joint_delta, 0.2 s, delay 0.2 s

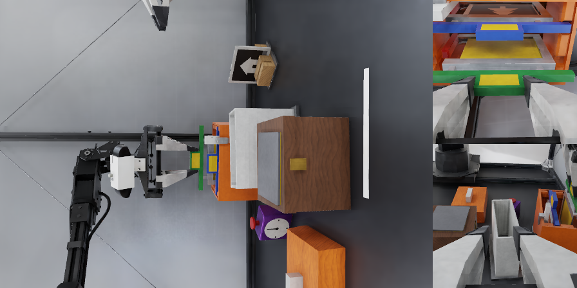R joints -68 -12 60 -74 -70 37, 186 -185 225, 3 100 -7, 100 -3 6, 20. L joints 39 38 -40 0 92 136, 335 50 166, 1 0 -100, 12 99 0, 40. Camera -297 11 227, 98 1 -17, -17 0 -98

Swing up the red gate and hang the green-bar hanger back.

R500500500500500500501 L504509523492476504460
